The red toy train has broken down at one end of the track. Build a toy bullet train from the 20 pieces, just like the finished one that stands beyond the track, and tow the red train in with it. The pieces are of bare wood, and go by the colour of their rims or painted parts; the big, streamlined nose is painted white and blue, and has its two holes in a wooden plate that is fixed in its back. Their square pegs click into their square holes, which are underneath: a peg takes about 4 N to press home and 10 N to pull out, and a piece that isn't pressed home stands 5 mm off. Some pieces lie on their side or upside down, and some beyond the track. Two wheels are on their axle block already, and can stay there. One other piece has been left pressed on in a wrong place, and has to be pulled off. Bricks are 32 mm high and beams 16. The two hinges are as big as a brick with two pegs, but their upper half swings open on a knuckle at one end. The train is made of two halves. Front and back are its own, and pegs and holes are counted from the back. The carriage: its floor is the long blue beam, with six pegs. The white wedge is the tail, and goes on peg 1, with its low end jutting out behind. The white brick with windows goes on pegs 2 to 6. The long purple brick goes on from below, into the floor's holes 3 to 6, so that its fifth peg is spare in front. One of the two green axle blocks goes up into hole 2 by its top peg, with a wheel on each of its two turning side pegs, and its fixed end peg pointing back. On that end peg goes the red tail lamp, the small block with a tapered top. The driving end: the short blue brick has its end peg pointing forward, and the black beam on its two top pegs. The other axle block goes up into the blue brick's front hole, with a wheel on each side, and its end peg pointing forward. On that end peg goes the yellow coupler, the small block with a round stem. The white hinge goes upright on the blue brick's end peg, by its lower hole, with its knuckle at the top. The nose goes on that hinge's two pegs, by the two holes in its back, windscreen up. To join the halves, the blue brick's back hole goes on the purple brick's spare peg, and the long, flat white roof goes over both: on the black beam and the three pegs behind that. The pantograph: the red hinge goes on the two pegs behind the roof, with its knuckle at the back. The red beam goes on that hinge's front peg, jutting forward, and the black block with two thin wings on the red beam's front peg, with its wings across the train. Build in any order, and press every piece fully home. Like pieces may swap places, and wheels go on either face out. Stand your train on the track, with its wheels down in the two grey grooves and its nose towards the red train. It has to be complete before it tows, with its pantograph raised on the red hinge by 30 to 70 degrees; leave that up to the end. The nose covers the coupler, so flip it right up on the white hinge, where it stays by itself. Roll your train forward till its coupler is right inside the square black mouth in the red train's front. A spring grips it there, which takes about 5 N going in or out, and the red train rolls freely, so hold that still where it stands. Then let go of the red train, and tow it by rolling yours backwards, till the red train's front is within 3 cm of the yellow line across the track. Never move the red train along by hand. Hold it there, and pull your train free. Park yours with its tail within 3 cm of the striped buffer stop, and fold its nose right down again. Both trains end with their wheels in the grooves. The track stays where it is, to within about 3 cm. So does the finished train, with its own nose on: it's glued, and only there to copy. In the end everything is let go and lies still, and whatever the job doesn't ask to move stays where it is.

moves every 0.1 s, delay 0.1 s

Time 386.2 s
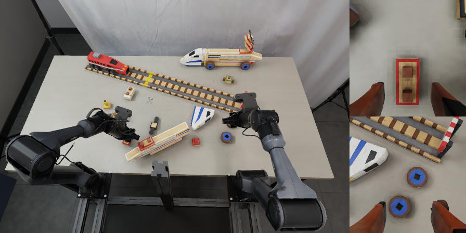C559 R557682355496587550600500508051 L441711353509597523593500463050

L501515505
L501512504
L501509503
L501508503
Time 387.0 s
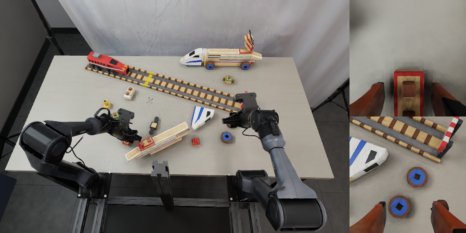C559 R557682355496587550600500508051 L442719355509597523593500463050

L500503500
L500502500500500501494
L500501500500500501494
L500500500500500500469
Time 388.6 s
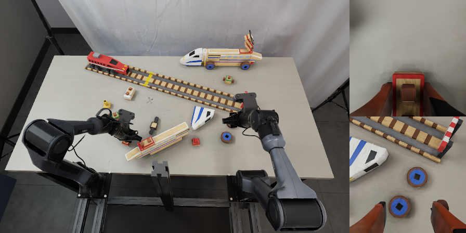C559 R557682355496587550600500508051 L442720355508597523593501464031

L510464506503504496490
L519455511506508494490
L529449513508511491490
L535446511508515489490
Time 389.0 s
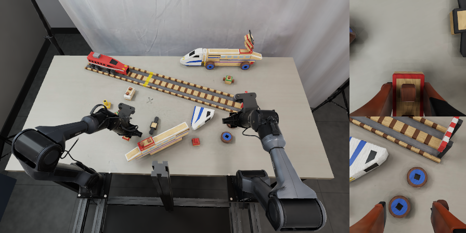C559 R557682355496587550600500508051 L445709358513596526591499459031

L538449504507518489490
L538452498505520489490
L536459490503521490490
L535465484501522490490
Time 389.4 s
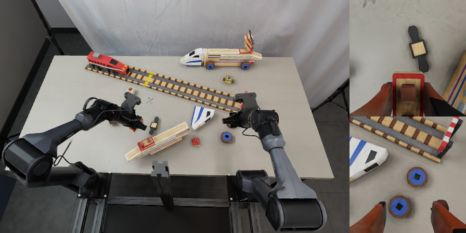C559 R557682355496587550600500508051 L457692359529591529581493442031

L532474476499523491490
L529480472498523492490
L519488480499516494490
L515492480498514495490
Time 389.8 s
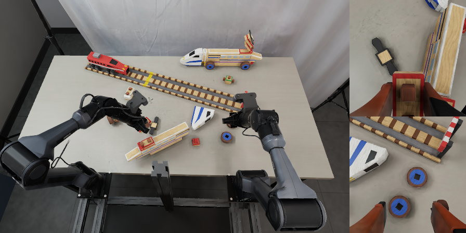C559 R557682355496587550600500508051 L466685352542589518564486424031

L514494480498513495490
L514495479497514495490
L510495485498510496490
L508498487498507496490
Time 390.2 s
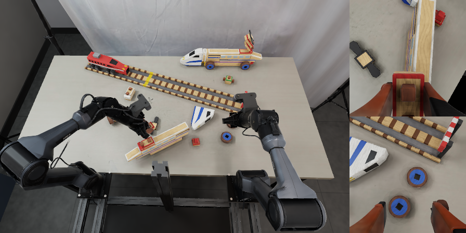C559 R557682355496587550600500508051 L469684346547588509552481417031

L507501489499506496490
L507503489499506497490
L506504489498505497490
L504506493499503498490
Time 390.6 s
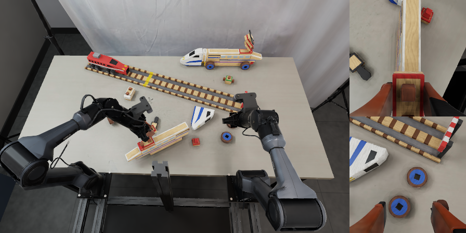C559 R557682355496587550600500508051 L471684343549587505546479414031

L503508495
L502510497
L502508500
L502505501
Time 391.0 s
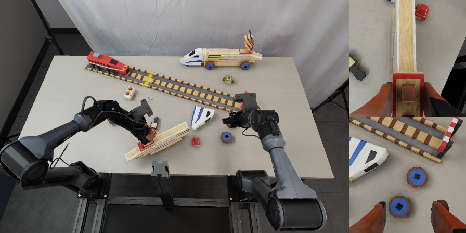C559 R557682355496587550600500508051 L471686341550587503544478413031

L502503501
L502503500
L502503500
L502503500
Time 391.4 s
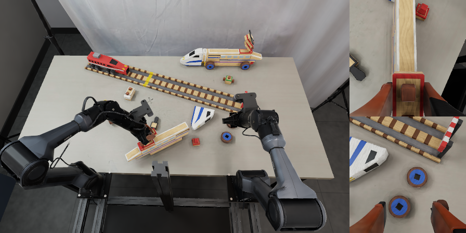C559 R557682355496587550600500508051 L471687341550587503543478413031

L502502501
L501501500
hold
hold
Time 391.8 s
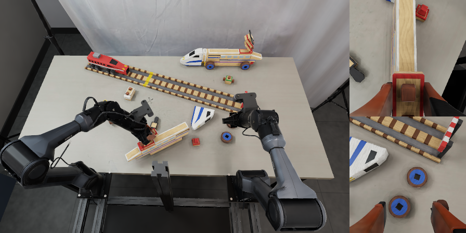C559 R557682355496587550600500508051 L471687342551586503544477413031

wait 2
L500501500
L501502500500501499490
L502502500
L502501500
L503501500
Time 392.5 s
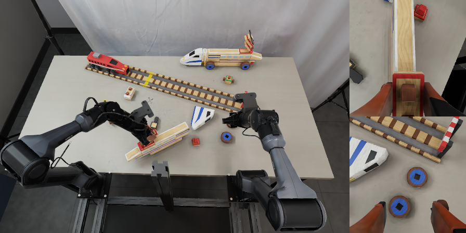C559 R557682355496587550600500508051 L472688341552586503543477413031

L504501499
L506501498
L507500498
L505500499
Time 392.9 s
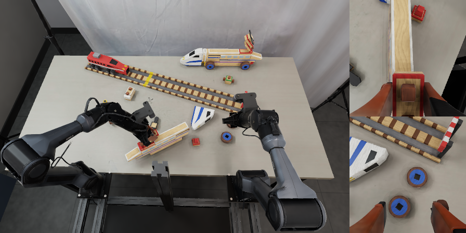C559 R557682355496587550600500508051 L473688341552586502541477412031

L502501501
L501500502
L501500502
L501501502
L501501502
L501500502
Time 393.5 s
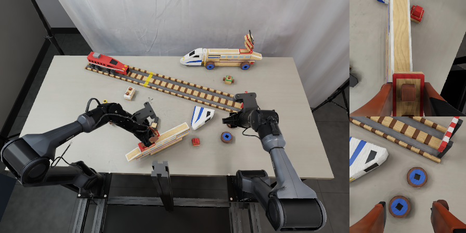C559 R557682355496587550600500508051 L474688340552586502542477412031

hold
hold
hold
hold
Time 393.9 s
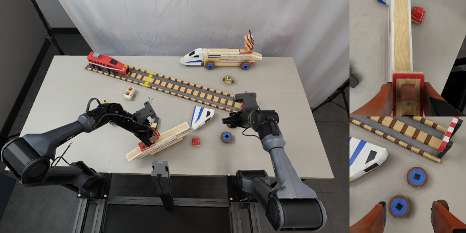C559 R557682355496587550600500508051 L474688340552585503543477413031

hold
L501502500501499503490
L502503500502499506490
L502504500503499510490
L501506500503499514490
L500507500503499516490
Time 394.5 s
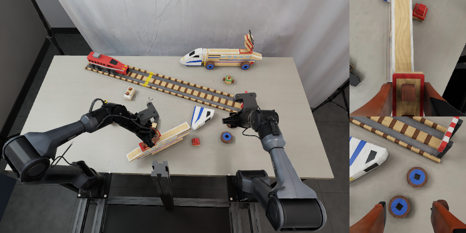C559 R557682355496587550600500508051 L475689340545589505544482412031

L499507500504499517490
L497506500504499517490
L496506499505499517490
L494512498504499514490
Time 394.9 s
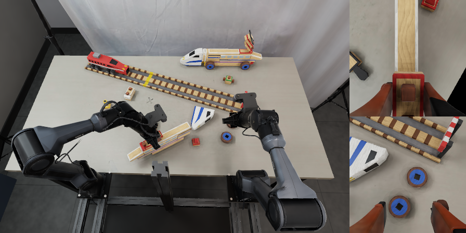C559 R557682355496587550600500508051 L476690340529595511546496411031

L492517497502500510490
L491519496500500508490
L491520494499500509490
L491517495496500508490
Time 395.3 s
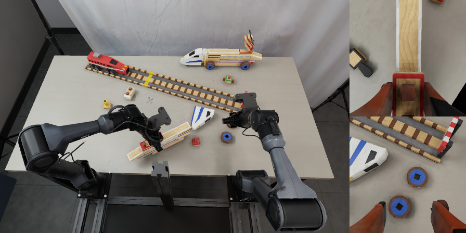C559 R557682355496587550600500508051 L477692340522596515546504412031

L490516496492500506490
L490514497492500502490
L490513496492500498490
L490513494497500498490
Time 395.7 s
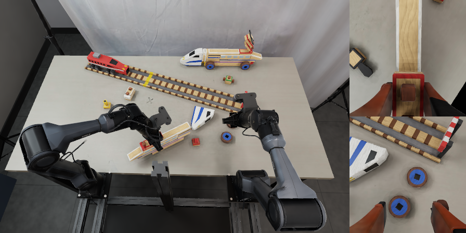C559 R557682355496587550600500508051 L477692341522597513546502411031

L491515493502500499490
L492511494501499503490
L494506496498499506490
L494499497497499506490
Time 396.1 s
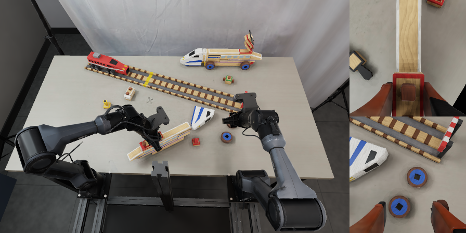C559 R557682355496587550600500508051 L477692341526595515547502411031

L495493498497499504490
L494494498498500503490
L494496498
L495499498
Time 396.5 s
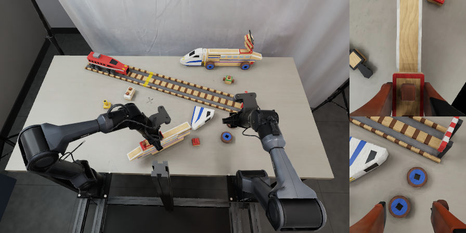C559 R557682355496587550600500508051 L477692341523596514547501412031

L495501499
L495500499
L494500498
L494500498
L494500498
L494500498
L495500498
L496500499
L496500499
L497500499
L497500499
L498500499
L498500499
hold
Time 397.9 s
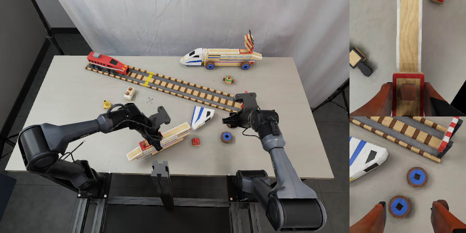C559 R557682355496587550600500508051 L476692340522597513547501412031

hold
hold
hold
hold
R492492509500500501500 L500500499500500500521
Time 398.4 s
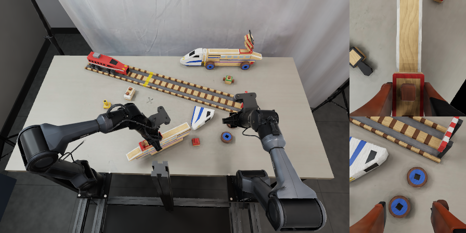C559 R557682355496587550600500508051 L476692340522597513547501412031

R484483519500501503500 L500499499500500500521
R480478523500501504500 L502497500501500499514
R477478524500502504500 L506496503502500497500
R474480524499502504500 L506496504502500497500
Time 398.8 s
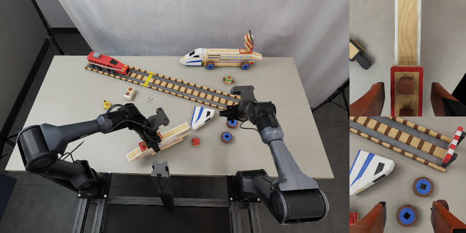C559 R552678361494586550600504506051 L474692339519598511546501411050

R471480525498502505500 L506497504502499497500
R480486517499502503500 L506497504502500497500
R477489515498502503500 L505490503502499497500
R472489516498502503500 L503483503502499497500
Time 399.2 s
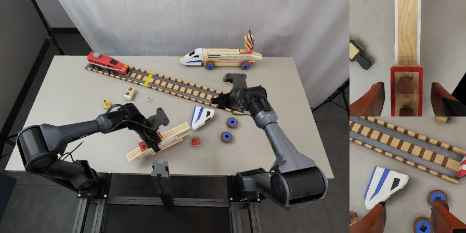C559 R544673369491586549600509503051 L474692339519597511546501411050

R466487520497502504500 L501478502
R476490514498501502500 L501483501
R474494512498502502500 L499480508502497497500
R469496512497502502500 L498474515504495494500
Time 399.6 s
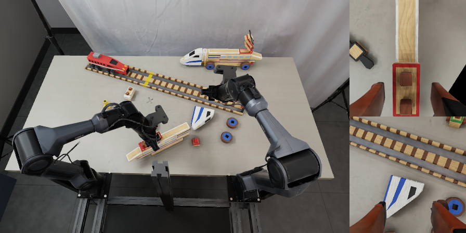C559 R535670375488587548599513501051 L474687339521597512546501411050

R462496515496503503500 L498468520506493492500
R473496510497502502500 L499476515505495494500
R472500507497502501500 L498476518505493494500
R468503505496503501500 L496475522506492493500
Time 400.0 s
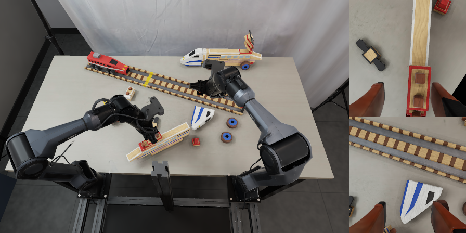C559 R525670379486588545599517497051 L473680343526595518552502414050

R461504507496504501500 L494470527507490491500
R472503504497503501500 L497477520506492493500
R472505502497503500500 L495477521506492493500
R469509500496503500500 L492475524507491492500
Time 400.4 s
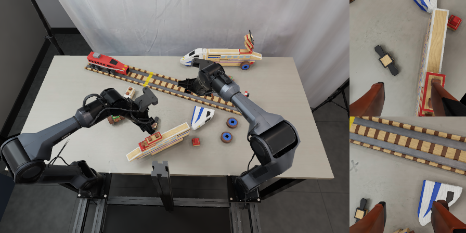C559 R515671382486590542598518493051 L471673350530592525559503419050

R462512499495503500500 L489471528509489491500
R473508498496502499500 L494477522508492493500
R474510496496503499500 L491479521508491493500
R471513494496503498500 L486479523508489493500
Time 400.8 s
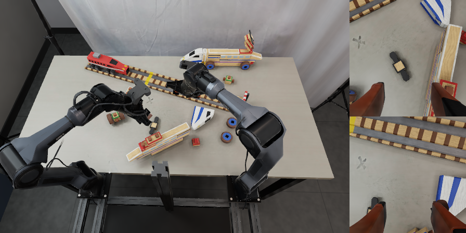C559 R503676382487592537598518489051 L467667356533588533567503425050

R466517493496504498500 L481476527509487492500
R475512494497502498500 L487481521507491494500
R477513492497503497500 L484485519506490495500
R475516491497503497500 L478487519506488495500
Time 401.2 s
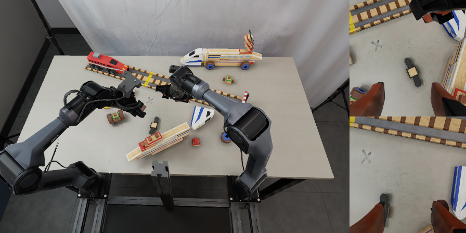C559 R494682380490594533598516485051 L461663362533585542575504434050

R470520488496504496500 L472487520507486495500
R478515490497503497500 L480491515505490496500
R479515488498503497500 L477498511504489497500
R478518487498504496500 L472504510503487497500
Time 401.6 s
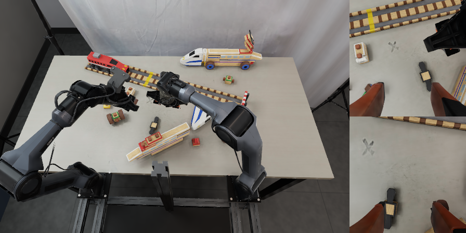C559 R485689377493596529597513481051 L453660366530582549582504444050

R474522484498504496500 L464507510503485497500
R481516487498503496500 L475503508503489498500
R482517486499503496500 L476507505502490499500
R481519484499503495500 L474512501500489499500
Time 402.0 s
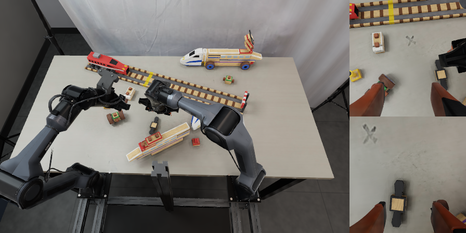C559 R478695374497596527597510477051 L443663368524581553589504455050

R478524482499504495500 L467518500499486499500
R485517486499503496500 L477512501500490499500
R488517489500502496500 L479514499500490499500
R490519492500502496500 L478518496499489499500
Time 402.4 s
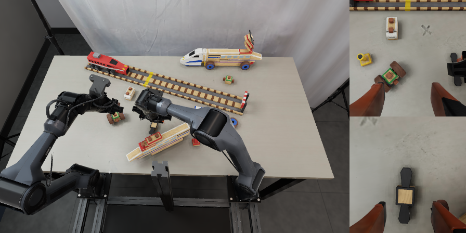C559 R471704368502597525596505474051 L433669367516583553594503466050

R491522493500503496500 L476522494498489499500
R493517493500502497500 L481516496499491499500
R496507496 L486513497500493499500
R497499499 L488510498500494499500
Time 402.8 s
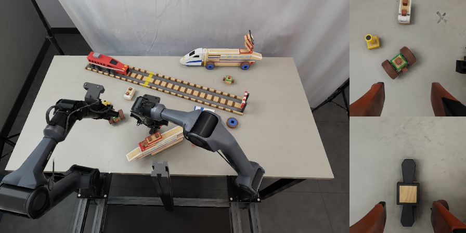C559 R468711366506597523596501471051 L426676364511586550597502476050

R498495501 L489510498500494499500
R498495501 L491509498500495499500
R499497500 L494507499500496499500
R500498499 L495505501501497499500
